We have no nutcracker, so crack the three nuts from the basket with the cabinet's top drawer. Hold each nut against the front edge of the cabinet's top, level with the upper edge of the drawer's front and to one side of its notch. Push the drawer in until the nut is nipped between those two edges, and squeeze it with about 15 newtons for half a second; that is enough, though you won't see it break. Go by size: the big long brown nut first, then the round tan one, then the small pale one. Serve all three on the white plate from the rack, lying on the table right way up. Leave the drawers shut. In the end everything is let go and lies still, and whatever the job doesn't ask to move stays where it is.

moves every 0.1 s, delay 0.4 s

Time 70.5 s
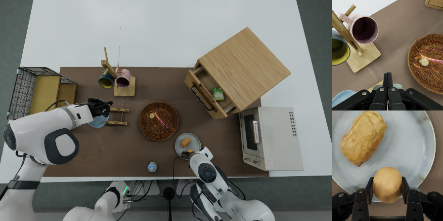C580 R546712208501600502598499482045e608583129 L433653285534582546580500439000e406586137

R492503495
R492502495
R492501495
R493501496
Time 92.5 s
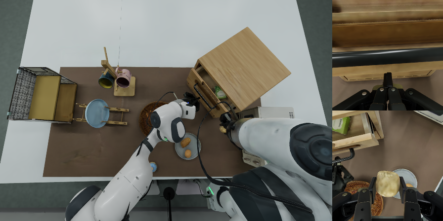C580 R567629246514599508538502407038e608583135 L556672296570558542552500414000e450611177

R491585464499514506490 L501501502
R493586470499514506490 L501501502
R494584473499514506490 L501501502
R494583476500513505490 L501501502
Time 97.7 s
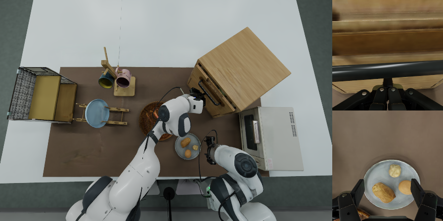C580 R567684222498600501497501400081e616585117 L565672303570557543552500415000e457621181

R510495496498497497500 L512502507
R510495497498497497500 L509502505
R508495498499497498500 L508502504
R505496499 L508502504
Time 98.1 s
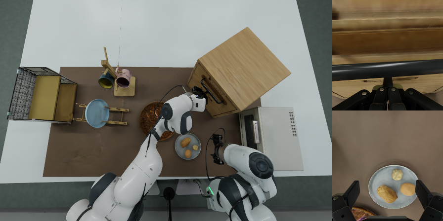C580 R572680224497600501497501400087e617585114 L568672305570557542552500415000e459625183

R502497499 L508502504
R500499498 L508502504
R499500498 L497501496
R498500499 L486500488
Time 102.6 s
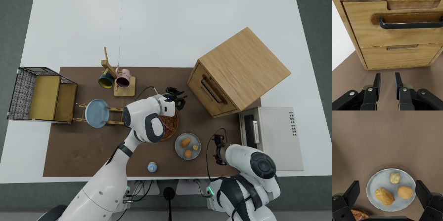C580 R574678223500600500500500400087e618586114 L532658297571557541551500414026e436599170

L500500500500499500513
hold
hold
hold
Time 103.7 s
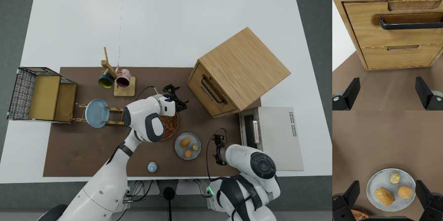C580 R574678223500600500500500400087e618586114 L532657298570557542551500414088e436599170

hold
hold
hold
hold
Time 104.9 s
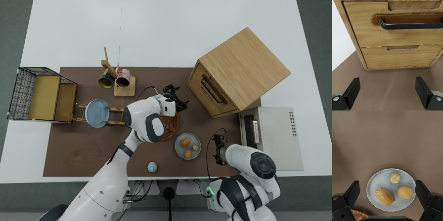C580 R574678223500600500500500400087e618586114 L532658298570557542552500414088e436599170

done
